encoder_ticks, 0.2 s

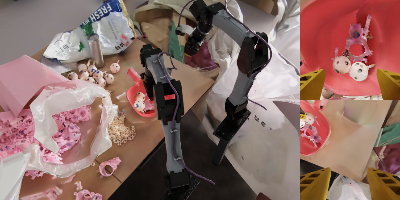R joints -20 90 89 -72 -16 -38, 328 -290 224, 34 16 -93, 35 -94 -3, 57. L joints -37 129 117 -73 0 85, 366 -64 104, 7 -5 -100, -84 53 -9, 77. Camera -165 580 1137, 39 -46 -80, -77 -64 0
1820,3078,3064,1223,1870,1610,57,1626,3518,3383,1217,2046,3012,77

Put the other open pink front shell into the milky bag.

1777,3086,3100,1125,1805,1460,58,1606,3545,3433,1142,2044,3080,78
